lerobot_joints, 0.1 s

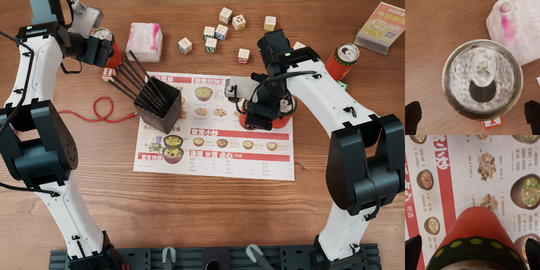R joints 16 113 84 -55 -17 -63, 364 -101 82, 1 28 -96, 98 -18 -4, 92. L joints 9 128 107 -42 17 29, 540 303 105, 49 -21 -85, -38 -92 1, 92. Camera 28 32 888, 32 -1 -95, -2 -100 0
{"right_j1.pos": 16.1, "right_j2.pos": 112.8, "right_j3.pos": 84.1, "right_j4.pos": -55.2, "right_j5.pos": -16.8, "right_j6.pos": -63.0, "right_grip.pos": 99, "left_j1.pos": 9.4, "left_j2.pos": 127.7, "left_j3.pos": 107.3, "left_j4.pos": -42.1, "left_j5.pos": 16.9, "left_j6.pos": 29.0, "left_grip.pos": 99}

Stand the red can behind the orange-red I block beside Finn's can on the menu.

{"right_j1.pos": 15.0, "right_j2.pos": 109.7, "right_j3.pos": 88.8, "right_j4.pos": -61.7, "right_j5.pos": -16.3, "right_j6.pos": -63.3, "right_grip.pos": 100, "left_j1.pos": 7.7, "left_j2.pos": 133.0, "left_j3.pos": 110.9, "left_j4.pos": -39.9, "left_j5.pos": 16.1, "left_j6.pos": 27.4, "left_grip.pos": 100}
